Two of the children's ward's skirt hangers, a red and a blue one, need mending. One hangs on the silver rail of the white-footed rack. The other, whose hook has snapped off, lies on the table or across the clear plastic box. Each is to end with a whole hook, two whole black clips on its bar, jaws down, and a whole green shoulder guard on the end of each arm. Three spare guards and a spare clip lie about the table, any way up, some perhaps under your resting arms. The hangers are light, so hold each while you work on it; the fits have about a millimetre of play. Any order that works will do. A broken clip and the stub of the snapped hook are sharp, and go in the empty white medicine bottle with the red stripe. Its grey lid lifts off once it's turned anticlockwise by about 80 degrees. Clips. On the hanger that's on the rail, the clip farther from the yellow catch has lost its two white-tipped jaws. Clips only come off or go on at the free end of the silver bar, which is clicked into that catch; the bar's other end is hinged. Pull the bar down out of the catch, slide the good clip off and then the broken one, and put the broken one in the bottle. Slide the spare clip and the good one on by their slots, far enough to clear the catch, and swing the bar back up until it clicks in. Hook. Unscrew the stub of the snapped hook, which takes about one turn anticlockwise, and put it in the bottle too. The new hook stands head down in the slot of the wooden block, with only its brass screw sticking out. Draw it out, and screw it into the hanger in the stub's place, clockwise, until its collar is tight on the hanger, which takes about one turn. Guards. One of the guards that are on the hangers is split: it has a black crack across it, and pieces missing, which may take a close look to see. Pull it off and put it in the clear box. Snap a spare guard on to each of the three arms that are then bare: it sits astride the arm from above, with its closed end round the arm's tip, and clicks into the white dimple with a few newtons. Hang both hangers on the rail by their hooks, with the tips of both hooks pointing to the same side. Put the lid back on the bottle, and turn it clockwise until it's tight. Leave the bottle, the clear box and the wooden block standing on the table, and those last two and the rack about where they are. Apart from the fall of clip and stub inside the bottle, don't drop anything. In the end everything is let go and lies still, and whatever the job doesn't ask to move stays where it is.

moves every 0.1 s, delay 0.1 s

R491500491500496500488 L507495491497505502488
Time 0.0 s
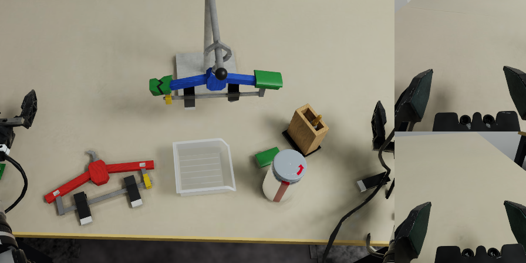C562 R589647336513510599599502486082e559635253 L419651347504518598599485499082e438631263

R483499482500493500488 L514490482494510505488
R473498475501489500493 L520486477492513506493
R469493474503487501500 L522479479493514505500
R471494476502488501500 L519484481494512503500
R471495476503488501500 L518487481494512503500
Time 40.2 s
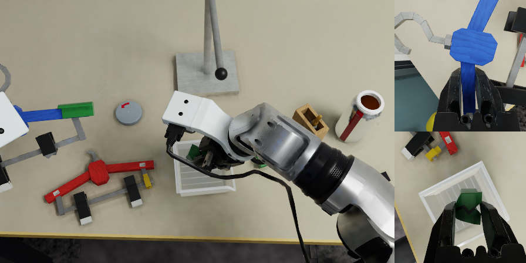C562 R500650318453586519536499593027e548609278 L432621311514572568553553434014e420589237

L499495500
L501496500
L501496500
L502496501
L502497501
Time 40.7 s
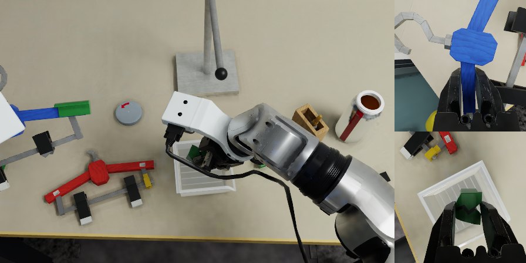C562 R500651318453586519536499593027e548610278 L432620311513572569554553434014e420589237

L501497501
L501498500
hold
hold
hold
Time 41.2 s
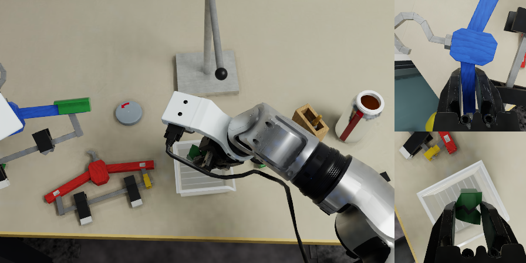C562 R500651318454586519536498593027e548610278 L432619311514571569554553435014e420589237

hold
R499510500
R499518501
R499521501
R502519502
R502517501
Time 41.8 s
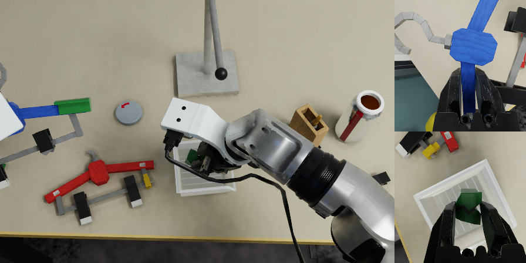C562 R499656318453586519535499594027e547612278 L432619311514571569554553435014e420589237

R501515500
R501513500
R501512500
R501512500
R501512499
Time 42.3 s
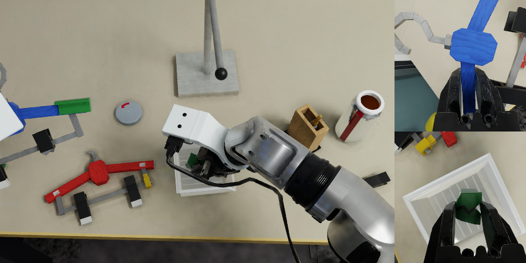C562 R499661318453586519535498594027e547615277 L432619311514571569554553435014e420589237

R501511499
R501508500500500500515
R501506500500500500515
R501505499499500500513
R501504498
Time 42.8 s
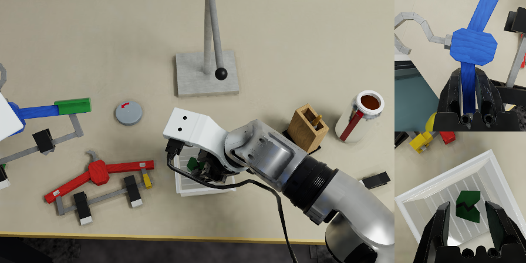C562 R499662319453586520535498594040e546616277 L432619311514571569554553434014e420589237

R501504498
R501503498
R501503499
R501502499
hold
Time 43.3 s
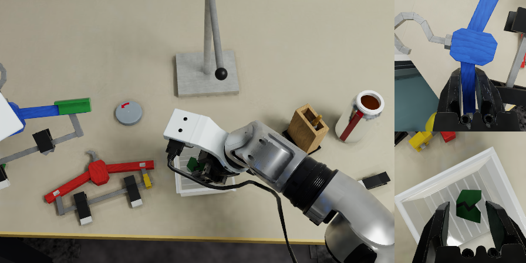C562 R500663319453586519535498593040e547616277 L432619311514571569554553434014e420589237

hold
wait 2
R500487498
R500474497
R497459485
R492452473
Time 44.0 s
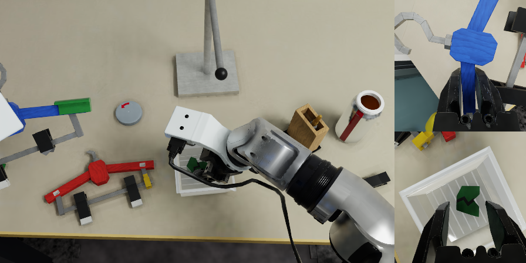C562 R500657317454587519535498594040e548614277 L432619311514571569554553435014e420589237

R494449462502500500500
R498448459503499499500
R514458471509498497506
R529470484513497494506
R528481494513498495500e527483488
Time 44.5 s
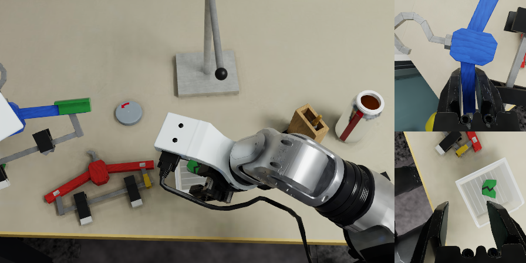C562 R503638304456586526534488593045e554609275 L432619311514571569554553435014e420589237

R530489502513497494500e532476483
R531494506514495494500
R527497507512495495500
R526498509514493493500
R531500510514493491500
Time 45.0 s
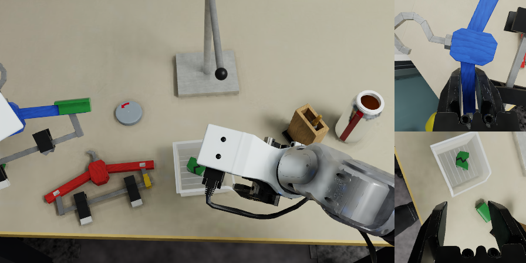C562 R517634306462583540527468591045e567601267 L432619311514571569554553435014e420589237

R527500509511495492500
R523502507510492490500
R526504507511491488500
R535506507512490484500
R533507505510488483500
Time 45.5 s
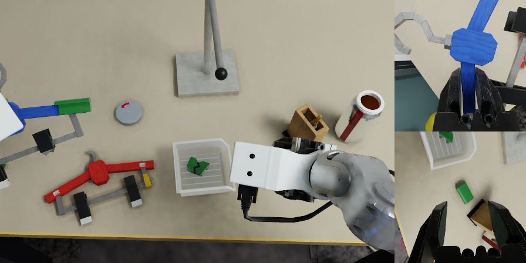C562 R530636308471581551510450586045e573596258 L432619311514571569554553435014e420589237

R531508502508486481500
R532510499506486481500
R533511496503487481500
R533511494501487481500
R534511493499487480500
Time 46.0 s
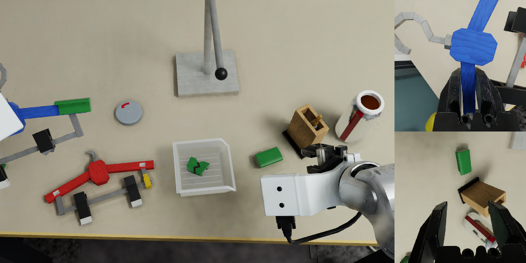C562 R542639307482584552478445581045e577593249 L432619311514571569554553435014e420589237

R536512491498487480500
R539512490496487481500
R542513488494488481500
R544512488493489482500
R545512487492490482500
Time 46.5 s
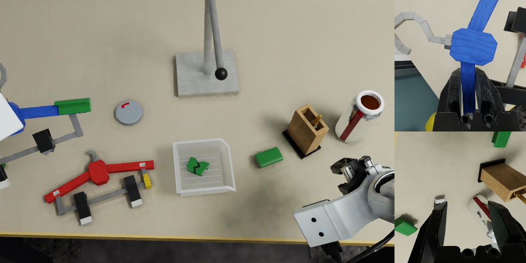C562 R556644302496589545448460576045e578591244 L432619311514571569554553435014e420589237

R535508491493493487500
R535508490493494488500
R539508489492494487500
R537508490493495488500
R536508490492495489500
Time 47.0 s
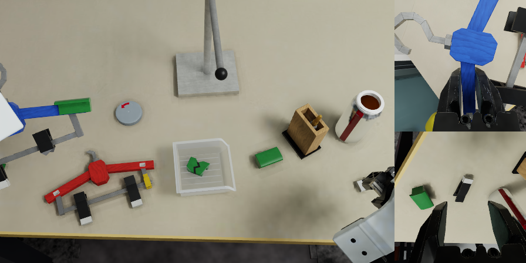C562 R570648298508593536433479571045e578590242 L432619311514571569554553435014e420589237

R535509491493496490500
R533509491493496490500
R527508492495497492500
R520509495496498494500
R516511497497499496500
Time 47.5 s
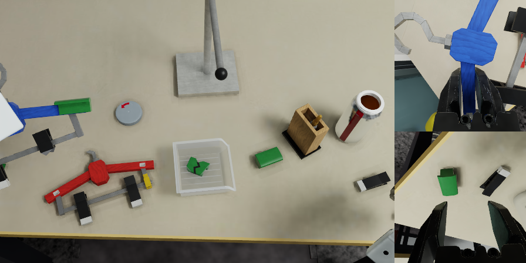C562 R580651295517594528426494566045e578591243 L432619311514571569554553435014e420589237

R513511498498500497500
R513509497498501497500
R512508498
R511508498499501498500
R511508498499501498500
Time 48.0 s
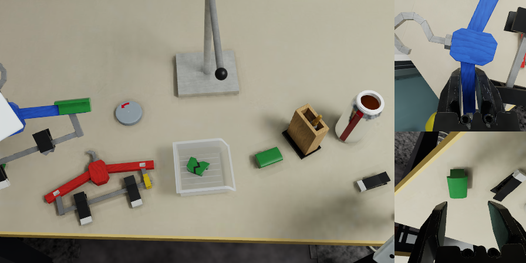C562 R583655295519594527425497566045e578593244 L432619311514571569554553435014e420589237

R510507498499500498500
R508505498
R507503498
R505502498
R505501498
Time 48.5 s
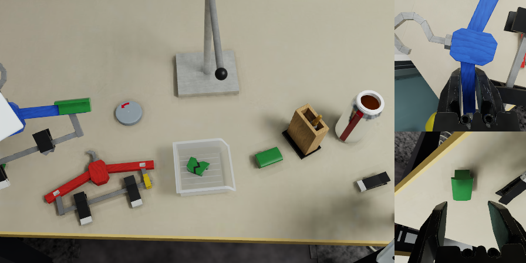C562 R584656295520594527424498564045e578593245 L432619311514571569554553435014e420589237

R504501497
R505501497
R504501498
R503500499
R502500500
R502499500
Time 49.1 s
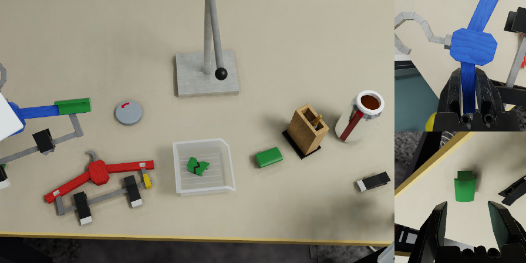C562 R585657295521594526424498565045e578594245 L432619311514571569554553434014e420589237

hold
hold
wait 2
R503507502
R505513505
R504513504
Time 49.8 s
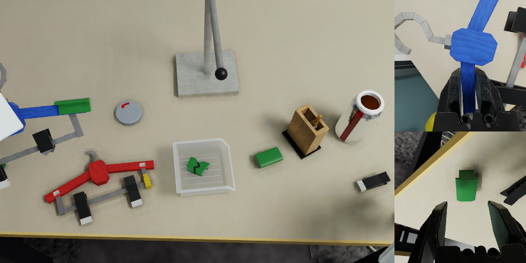C562 R586659295521594526424499566045e578594246 L432619311514571569554553434014e420589237

R503511504
R503510504499500500500
R502511504
R502510503
R502509502
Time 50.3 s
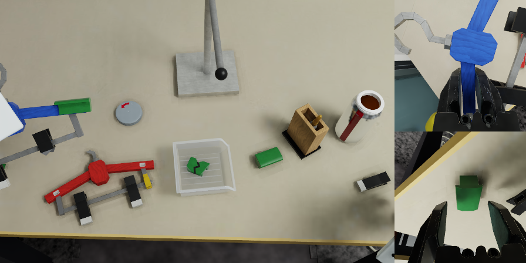C562 R588663297521594525425499566045e577598249 L432619311514571569554553434014e420589237

R501509502
R501509502
R500507502
R500504502500500500460
R500501501500500500460
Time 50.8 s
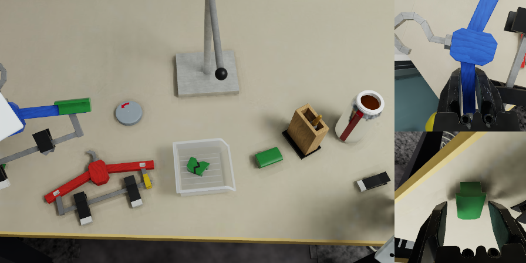C562 R589666297521595525425500566032e577599250 L432619311514571569554553434014e420589237

R499501501500500500468
R498501501500500500473
R498501501500500500474
R498501501500500500474
R497501501
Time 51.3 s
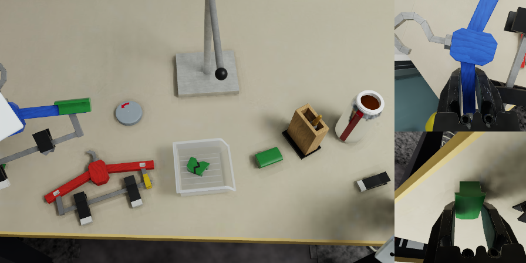C562 R589666298522594525425500566027e577599250 L432619311514571569554553434014e420589237

R497501501
R498501500
hold
hold
L496490506
L493479512
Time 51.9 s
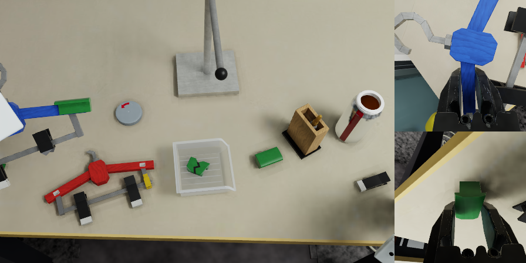C562 R589666298522594525425500566027e577599250 L433619311516572568554551433014e420590239

L500473519506502505490
L508475520510503509490
L523487517513506513490
L532495514514508514490
L538502510515509514490
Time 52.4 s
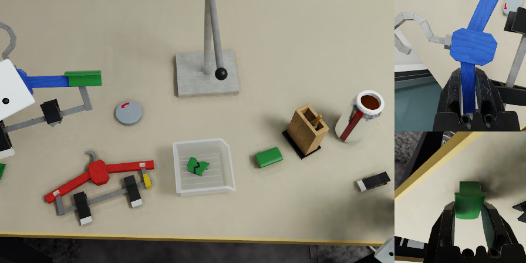C562 R589666298522594525425500566027e577599250 L439611320515563576542566438014e420595247

L540501509516510514490
L542501508517510514490
L541501507517510514490
L541500505517510514490
L539499503517509514490
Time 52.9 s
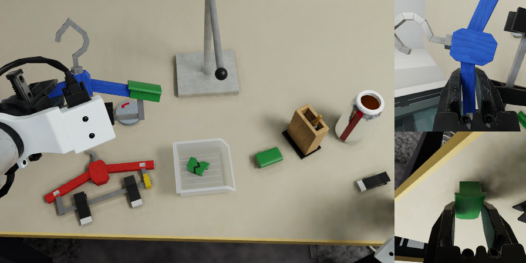C562 R589666298522594525425500566027e577599250 L457612323518547586519584450014e422599254

L539499502518509514490
L539500500518509514490
L540501499518510514490
L540502499518510514490
R498487500 L540503498518510513490
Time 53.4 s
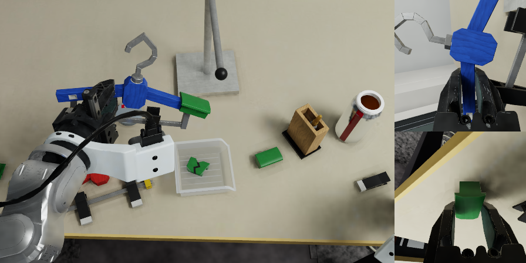C562 R589666298522594525425500566027e577599250 L475613324525530592496595470014e428602264

R497474500500501501490 L540503497518510513490
R489464501500504503490 L535503497516509512490
R484460502501507504490 L530502496515508511490
R479462502500508505490 L525502497513507509490e517506513
R476463503500509506490 L525503496513507508490e517509512
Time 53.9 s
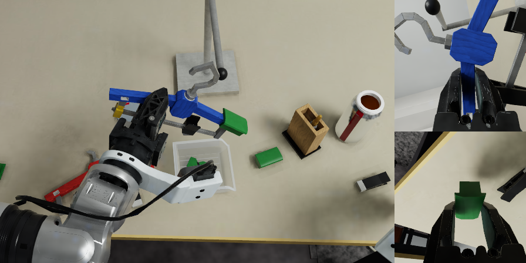C562 R583654298520595523428498570027e577594248 L490616323534517593477597491014e436603273

R476463504500510506490 L526503496514507508490
R474462503501511506490 L526505494514507508490
R483473502501508505490 L517501496510505506490
R482474504501508505490 L516502495510506505490
R480471507501509505490 L519505494511507506490
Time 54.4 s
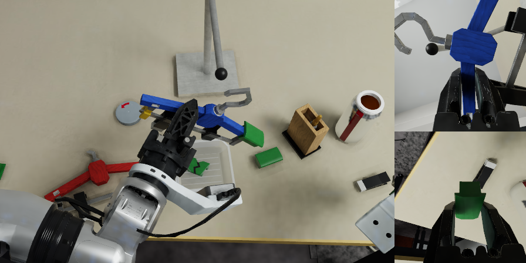C562 R575642299516597519438495578027e577591248 L497620323539509592467594505014e443606277

R473464511501511507490 L525509492513508507490
R481475507501508505490 L518505494510506505490
R481476509501509506490 L516505494510506505490e509512502
R479474512501510506490 L518507493511506506490e510515501
R472468518501512508490 L525512490513509508490
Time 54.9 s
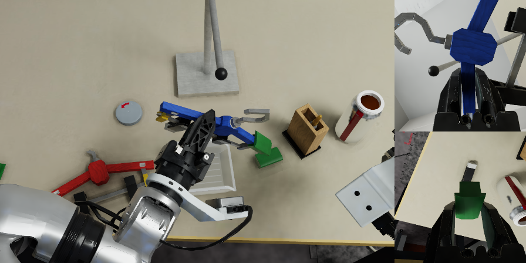C562 R564631303511598517448491585027e575590252 L505626321546502589459589519014e448610279

R483477512501509506490 L520504492510507505490
R483478512500510506490 L517507493510507505490
R480475514500511507490 L520509491510508505490
R474472518500513508490 L525514489512509507490
R485485510498511506490 L518508491509507505490e507514497
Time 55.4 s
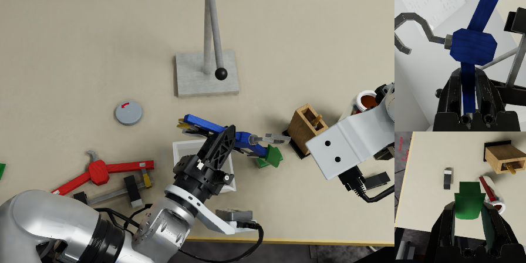C562 R554620311504599517460486591027e569586260 L513632319554496584453581534014e453615279

R484486510498511506490 L510502494506505503490e500511496
R479481513499512507490 L505495496504503500490
R472474518500513508490 L508491495503503499490
R483483512499510506490 L506494495502503499490
R482484509499511507490 L506494495502503499490
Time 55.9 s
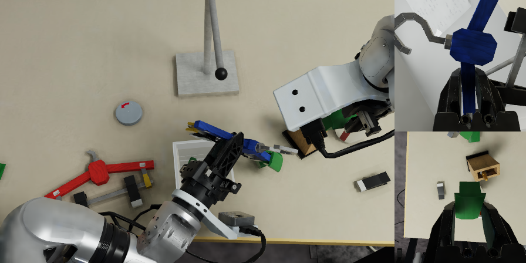C562 R544614316499599513475487596027e560579267 L514633319555495583451579538014e454619278

R475481509500512508490 L505495496502502499490
R466476512500514509490 L504497497e497506497
R478482508500510507490 L501499498e495507496
R479484504500511507490
R473483501500512508490 L501498500
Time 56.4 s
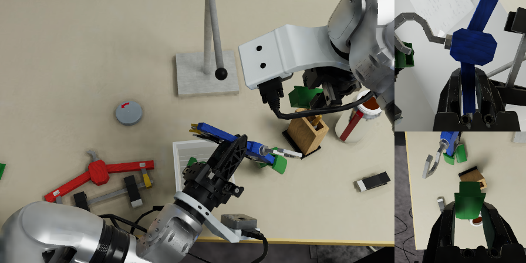C562 R535608319492599511490488599027e550574271 L515632317557493582453578540014e453620277

R462479500501513509490
R475484500501509507490
R476487497501509506490
R469487495501510507490
R460485493501511508490e478486495 Le495505497
